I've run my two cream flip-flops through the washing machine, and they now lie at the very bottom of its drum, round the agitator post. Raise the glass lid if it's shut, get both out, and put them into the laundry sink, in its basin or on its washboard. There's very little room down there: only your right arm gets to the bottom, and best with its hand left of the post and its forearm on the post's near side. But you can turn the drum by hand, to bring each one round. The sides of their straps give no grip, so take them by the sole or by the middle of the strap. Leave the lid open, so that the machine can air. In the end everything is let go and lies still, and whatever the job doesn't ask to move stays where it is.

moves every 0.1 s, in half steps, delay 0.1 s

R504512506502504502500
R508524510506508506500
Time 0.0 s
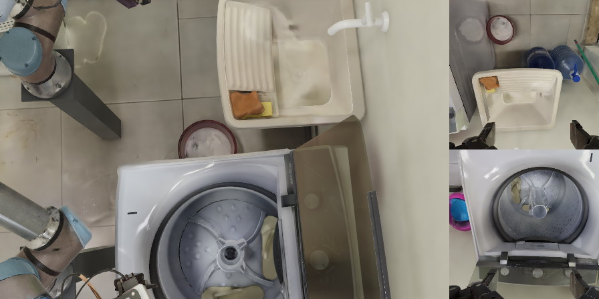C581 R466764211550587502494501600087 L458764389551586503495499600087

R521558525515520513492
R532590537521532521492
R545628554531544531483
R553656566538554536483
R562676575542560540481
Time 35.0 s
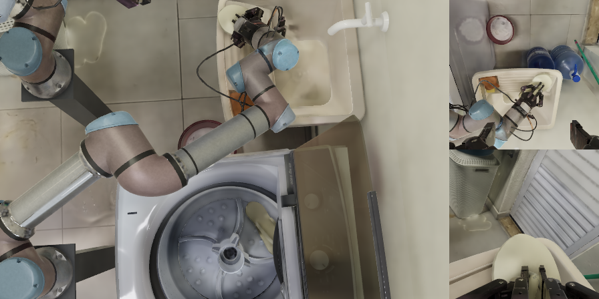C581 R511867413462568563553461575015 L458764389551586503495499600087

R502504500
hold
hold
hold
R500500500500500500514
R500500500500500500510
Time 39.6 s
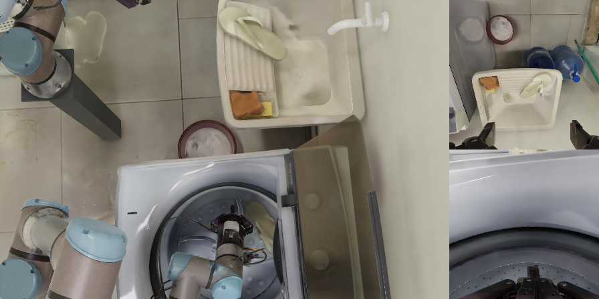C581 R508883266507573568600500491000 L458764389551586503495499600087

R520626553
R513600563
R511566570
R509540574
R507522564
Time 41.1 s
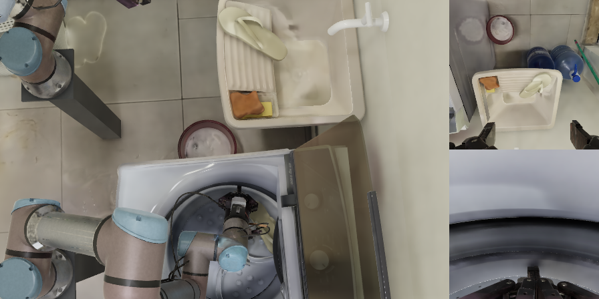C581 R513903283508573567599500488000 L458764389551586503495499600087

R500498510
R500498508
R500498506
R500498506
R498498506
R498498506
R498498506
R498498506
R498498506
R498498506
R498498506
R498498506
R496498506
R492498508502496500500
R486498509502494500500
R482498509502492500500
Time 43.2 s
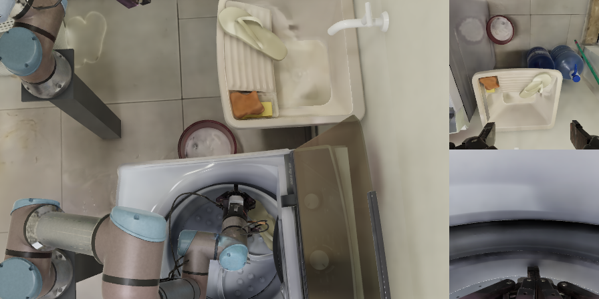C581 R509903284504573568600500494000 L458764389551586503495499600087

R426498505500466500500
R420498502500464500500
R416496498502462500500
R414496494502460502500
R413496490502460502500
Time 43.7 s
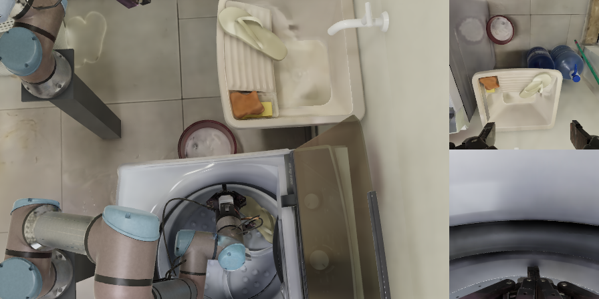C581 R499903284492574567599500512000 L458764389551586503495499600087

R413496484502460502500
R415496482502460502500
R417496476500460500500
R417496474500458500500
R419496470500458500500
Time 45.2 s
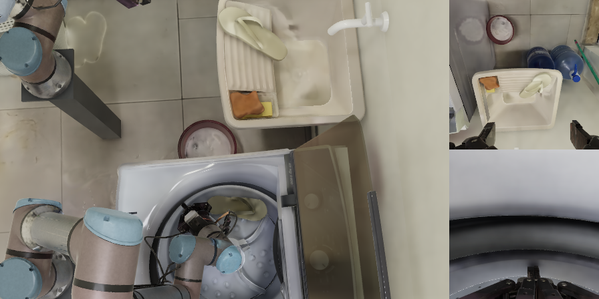C581 R467903268454574550573500568000 L458764389551586503495499600087

R450496452500468502500
R456496456500472502500
R460498460500474504500
R464498464500478504500
R468498467500480502500
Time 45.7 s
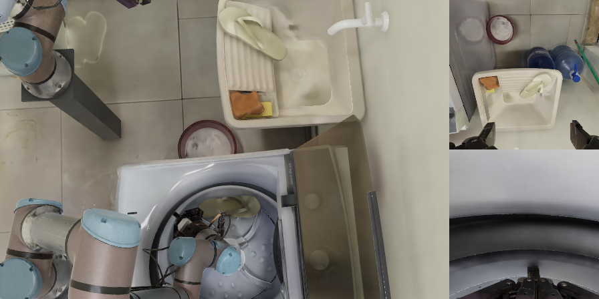C581 R461903262447574542562500578000 L458764389551586503495499600087

R473498475500484502500
R477498481500486502500
R481498485500490502500
R483498487500492502500
R491498486500494502500
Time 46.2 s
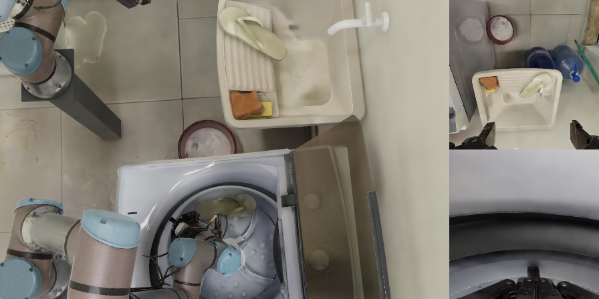C581 R458903257444574537555500584000 L458764389551586503495499600087

R501498486
R519498479
R537498474
R537500476
R529498483
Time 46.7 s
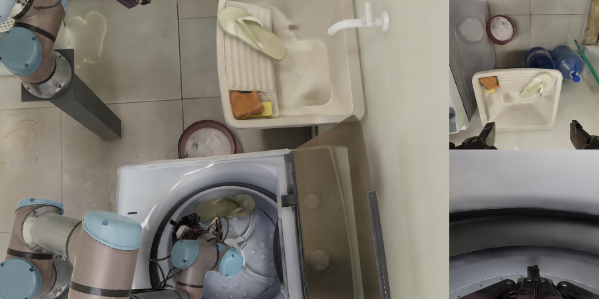C581 R459903255442573536553500585000 L458764389551586503495499600087

R518498489
R508498494
R504500496
hold
hold
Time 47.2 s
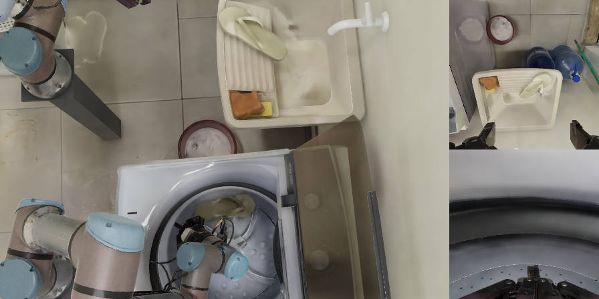C581 R462903253442573536553500585000 L458764389551586503495499600087

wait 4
R512500505498504498500
R524502509496508494500
R561504519491518486514
R591506530489526478511
R622506540487534473521
R642504549485538469521
R653508555486542467521
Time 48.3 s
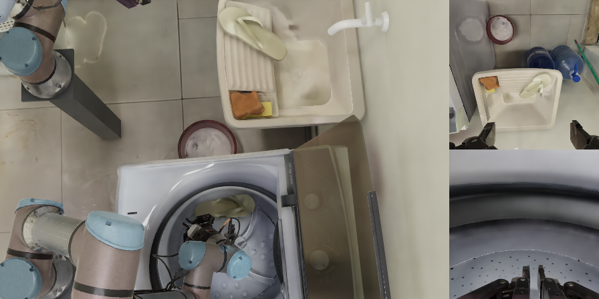C581 R472904256451579538561500579012 L458764389551586503495499600087

R657510559488542464521
R641534560489540468518
R623556556491538470516
R592592550489532476506
R566620543489528480505
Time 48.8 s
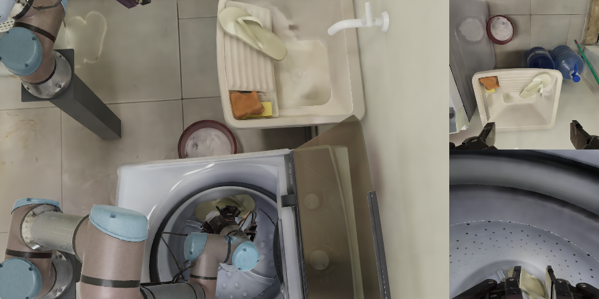C581 R494908264474588540576493565035 L458764389551586503495499600087

R552640534489520480500
R543652526489514480500
R555654519487508471500
R567652515486502465500
R585644510486496453500
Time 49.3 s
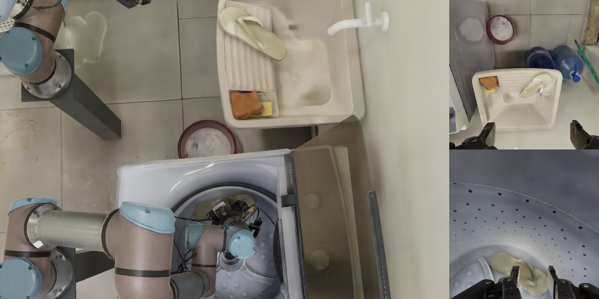C581 R503928268488592536581488557038 L458764389551586503495499600087

R596638508485490445500
R604634503481482433500
R606632499479474425500
R592636498472468419500
R578642496468462419500
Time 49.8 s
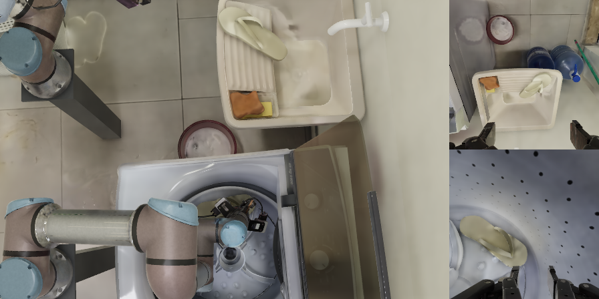C581 R517950269515595528571470564038 L458764389551586503495499600087

R554650496464456424500
R532656497461450430500
R514660495457440446500
R500662494454430460500
R488650495455428476500
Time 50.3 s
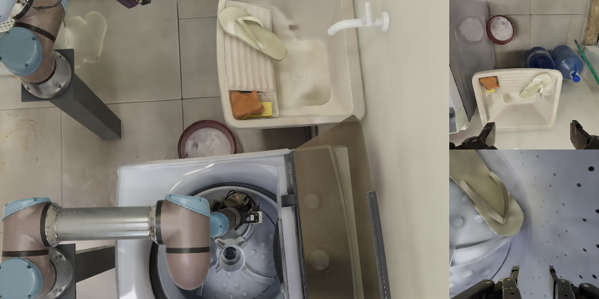C581 R526971268543588519543461582038 L458764389551586503495499600087

R482638495457428488500
R482608497466442496500
R482582499474454501500
R486554501482470503500
R490532500490482502500
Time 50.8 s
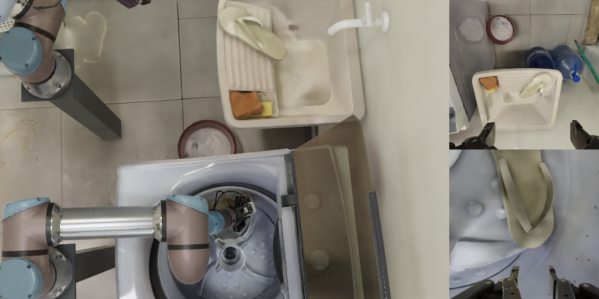C581 R524992267545588516506479598038 L458764389551586503495499600087

R494516502494490500500
R496508502498494500500
R498504502
hold
hold
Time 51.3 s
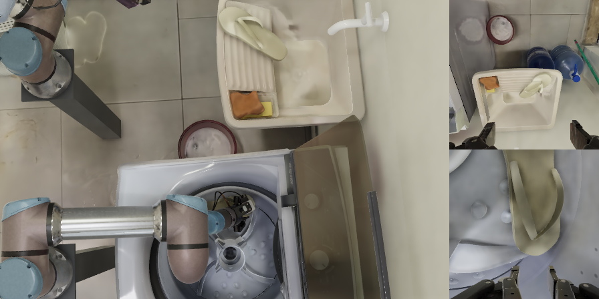C581 R523995267544589515500483598038 L458764389551586503495499600087

hold
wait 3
R494512504502500504500
R486524509504500508500
R475548515507498514500
R467566522509496520500
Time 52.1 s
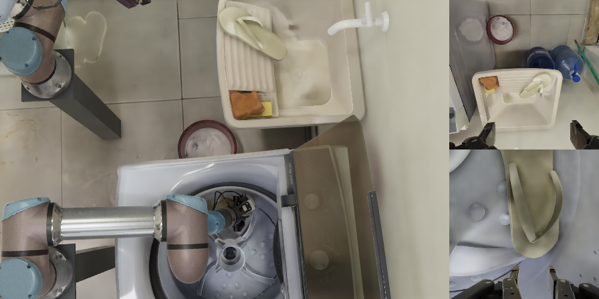C581 R522996268542589517500482598038 L458764389551586503495499600087

R471576521509496518500
R477578519507496514500
R485570515504498510500
R492562510
R496548506
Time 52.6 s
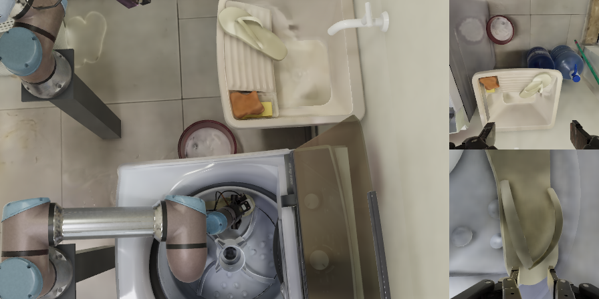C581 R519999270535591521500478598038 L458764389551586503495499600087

R498538504
R498526502500500500482
R498516502500500500482
R500510502500500500470
R498508500500500500470
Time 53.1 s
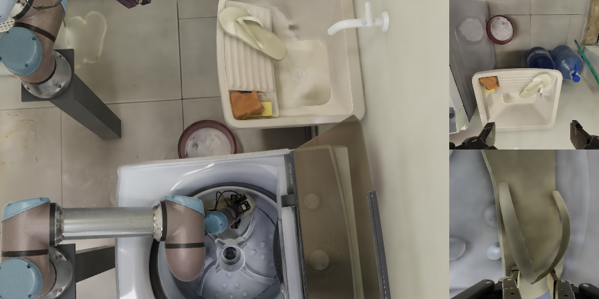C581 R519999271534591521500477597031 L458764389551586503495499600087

R502506492498500500475
R502506494498500500480
R502506494498500500481
R506498494498500500483
R507480488496500500483
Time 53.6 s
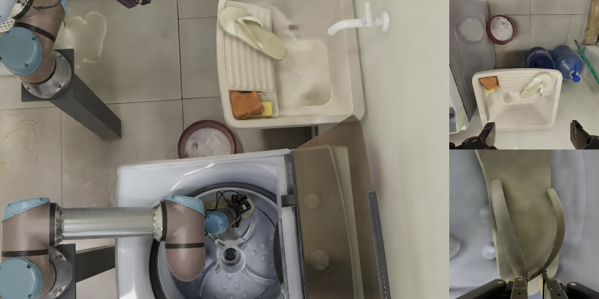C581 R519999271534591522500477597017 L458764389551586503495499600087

R505468482494500500483
R505448478492500500490
R501434474490500500490
R501434476490500500490
R499438478490500500490
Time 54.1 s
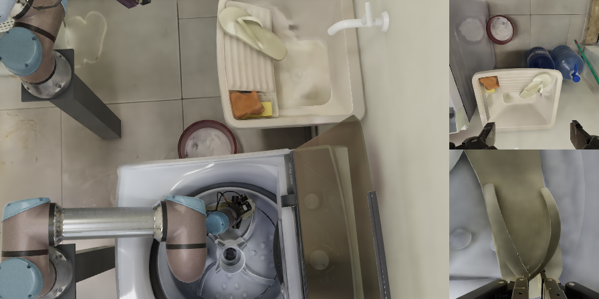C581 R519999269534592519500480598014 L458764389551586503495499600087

R501454484494500500490
R501468488
R502480492
R502488494
R502492496
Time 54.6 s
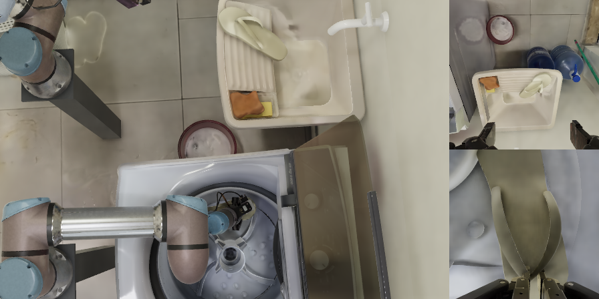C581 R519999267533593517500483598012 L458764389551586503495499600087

R504494498
R504496498
R504498498
hold
hold
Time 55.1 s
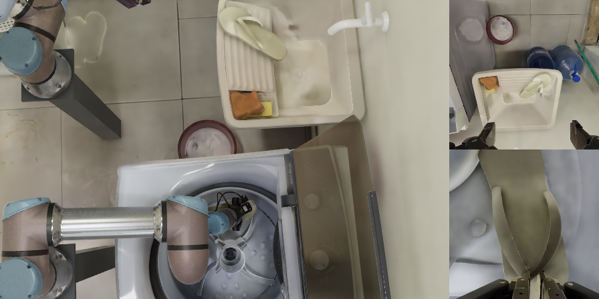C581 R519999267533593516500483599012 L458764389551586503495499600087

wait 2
R504488498496498496490
R508474494494498492490
R519440485487496485490
R529410479481496477490
R541382474481498471490
R551362472480500467490
R549348476489506474490
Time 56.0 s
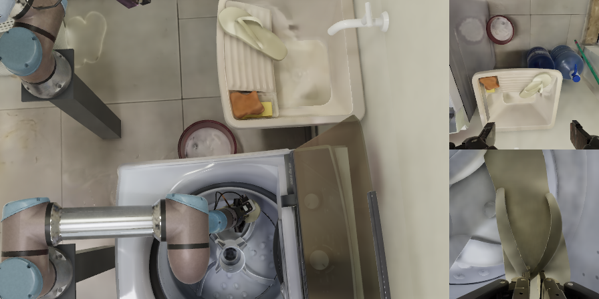C581 R523990264542590510497490599012 L458764389551586503495499600087

R547340480499512484490
R532336489508516506490
R516334493515520525490
R488336503522520545490
R463340514525518557490
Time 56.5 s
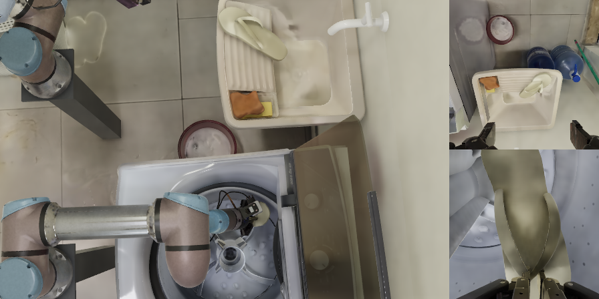C581 R529966261546589507503491600012 L458764389551586503495499600087

R429352527525510559490
R404362536521500559490
R391370531514486549490
R389374521510474540490
R408366500505462524490
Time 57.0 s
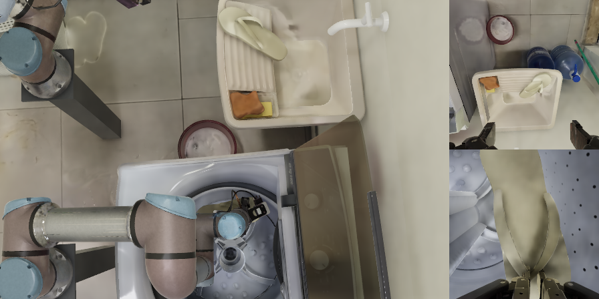C581 R522946264521596515511482598012 L458764389551586503495499600087

R429358483501452512490
R453346482500452504490
R473338483502454500490
R488334491502462496490
R498330494502470496490
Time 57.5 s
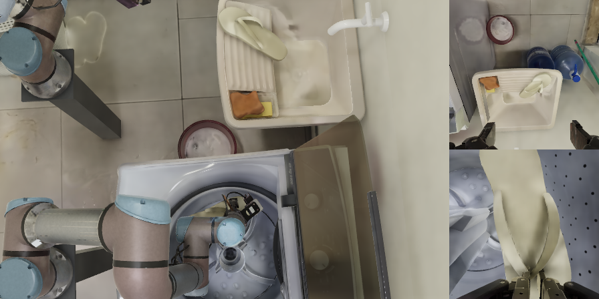C581 R511922263508598520489481598012 L458764389551586503495499600087

R508328494498478494490
R514326493496486494490
R520316491492494494490
R524306491490500494490
R526294499488508495490
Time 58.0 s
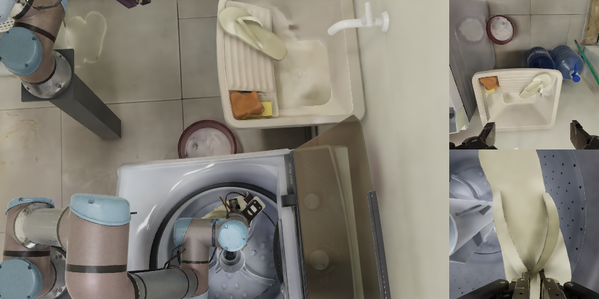C581 R512896261509598519478483596012 L458764389551586503495499600087

R530284507488514495490
R527280525488522495490
R524280541488526497490
R521290573492530498490
R519300601494532500490
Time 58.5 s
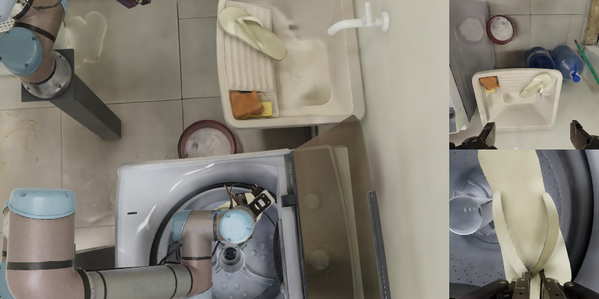C581 R517864263513598512486490598012 L458764389551586503495499600087

R516326635498532502490
R513348662500532504490
R513382686502530508490
R511408704502530510490
R512442716504530510490
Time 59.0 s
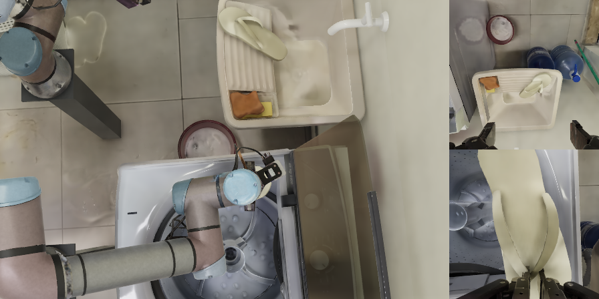C581 R520839283513599508502491600012 L458764389551586503495499600087

R514468724505530512490
R522494725502532510490
R532514725502534510490
R546532720502536506490
R558544718502540502490
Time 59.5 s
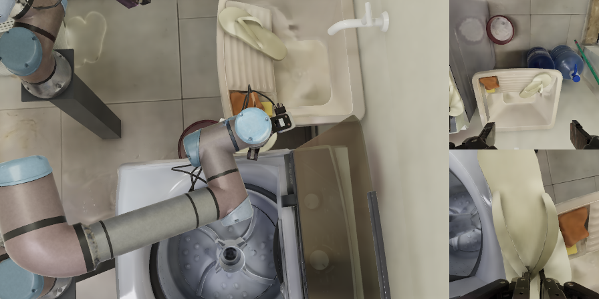C581 R524834315510599508519490598012 L458764389551586503495499600087

R568564709502542498490
R573578703502546496490
R571600687500546496490
R564616675500544496490
R549620648500540498490
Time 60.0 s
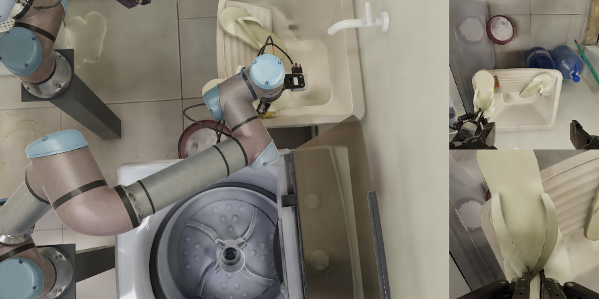C581 R535843346512599507540489591012 L458764389551586503495499600087

R536618624500534498490
R524612593500526500490
R517608567500518500490
R512604547500510500490
R510600534
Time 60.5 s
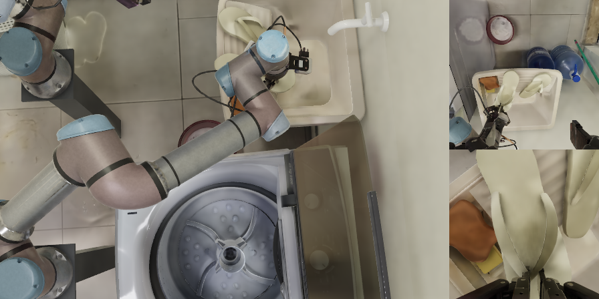C581 R541860363514599504555488583012 L458764389551586503495499600087

R507588524
R503576518
R501562512
R498552508
R498536506
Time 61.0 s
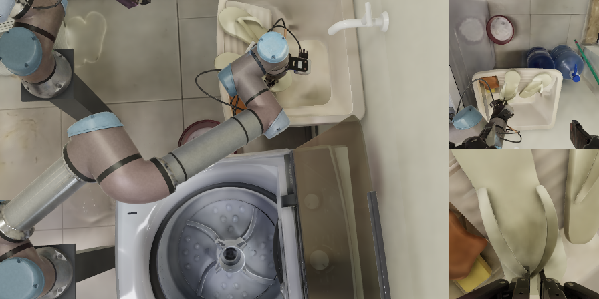C581 R542872366515599504556488582012 L458764389551586503495499600087

R496526504
R496518502
R496512502
R496510502
R494510502
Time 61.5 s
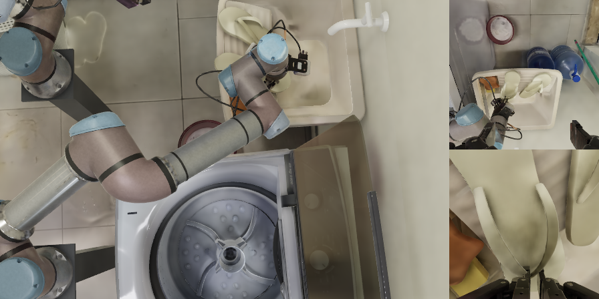C581 R542874366515599504556488582011 L458764389551586503495499600087

R494510502
R494508502
R496504500
hold
hold
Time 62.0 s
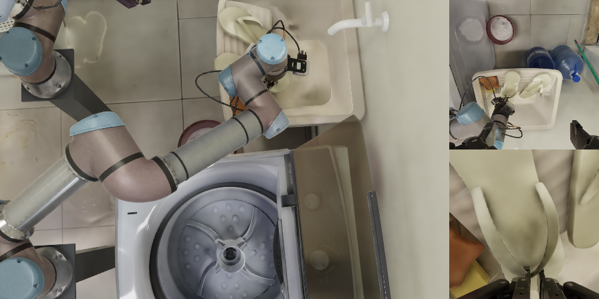C581 R542876367514599504556488582011 L458764389551586503495499600087

hold
hold
R502498500500500500514
R502498500500500500514
R502496500500500500514
R502496500500500500514
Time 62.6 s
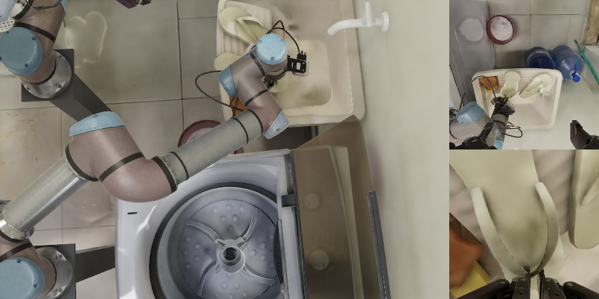C581 R541876367514599504556489582015 L458764389551586503495499600087

R502496502500500500506
R502498502
hold
hold
hold
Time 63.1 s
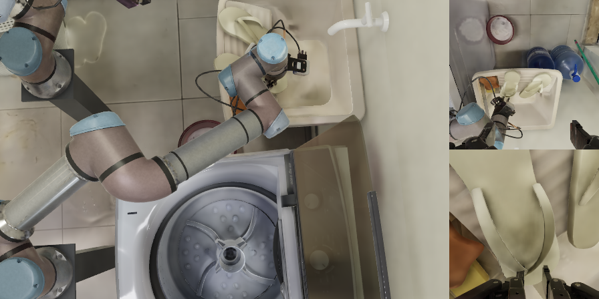C581 R542875367514599504556489582024 L458764389551586503495499600087

hold
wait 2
R500500500500500500511
R500500500500500500511
R500500500500500500511
R500500500500500500511
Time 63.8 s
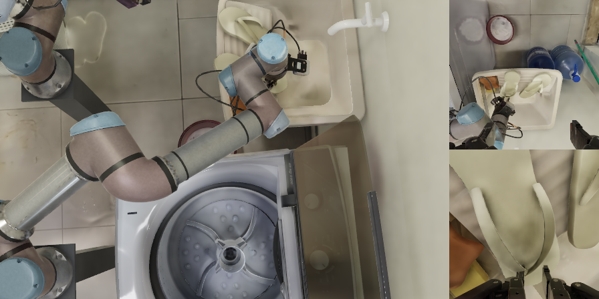C581 R542876367514599504556489582029 L458764389551586503495499600087

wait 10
R498486498
R496472498
R492442496
R488414497
R470396491502496500500
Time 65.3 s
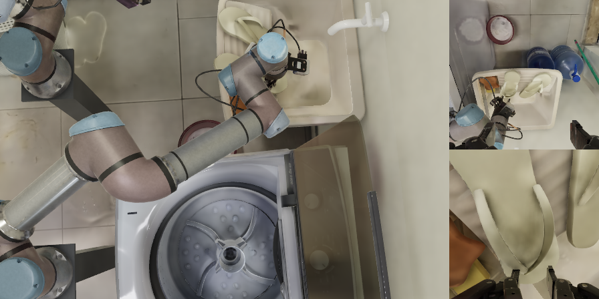C581 R541873367514599504556489582035 L458764389551586503495499600087

R449386486502490500500
R413376476502480498512
R380370467504472498512
R360370462504468498519
R350372459504464498519
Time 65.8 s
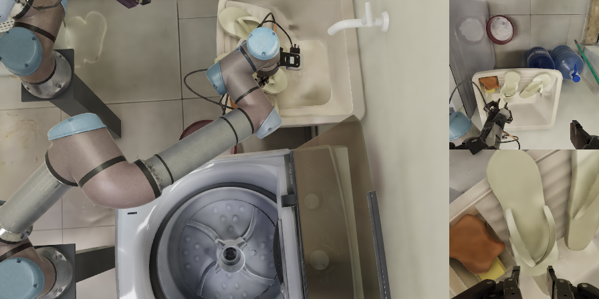C581 R532856364514599506550488586040 L458764389551586503495499600087

R360386460504468498513
R374400464504470498511
R403422472504478498506
R425442479502482498505
R451462486502488500500
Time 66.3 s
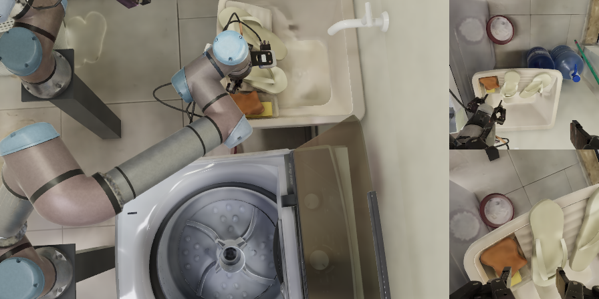C581 R513840359513599510536486592058 L458764389551586503495499600087

R472476493500494500500
R484486497
R492492498
R494494498
R496496498
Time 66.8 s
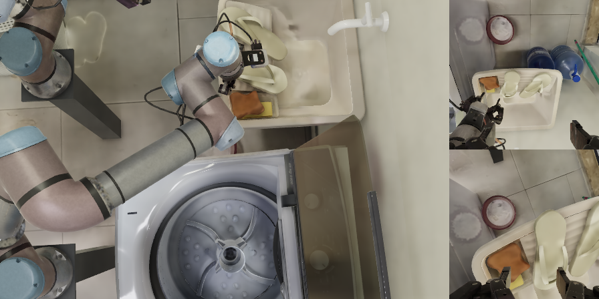C581 R508837357513599511533486593059 L458764389551586503495499600087

R498496498
hold
hold
hold
hold
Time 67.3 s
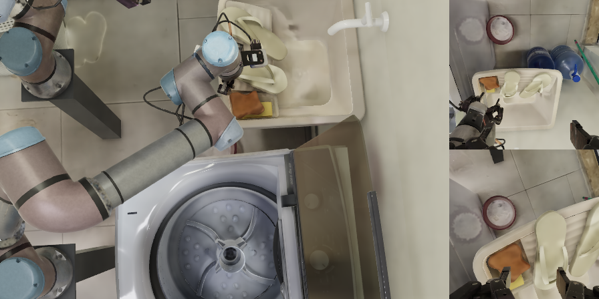C581 R508836357513599510533486593059 L458764389551586503495499600087

hold
hold
hold
hold
hold
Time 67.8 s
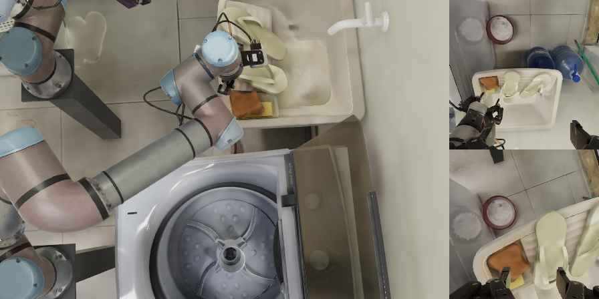C581 R508836357513599510533486593059 L458764389551586503495499600087

hold
hold
hold
hold
hold
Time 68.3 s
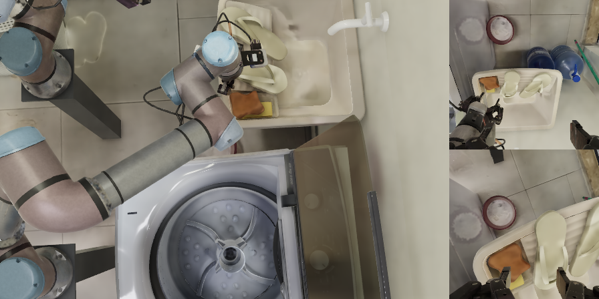C581 R508836357513599510533486593059 L458764389551586503495499600087

done
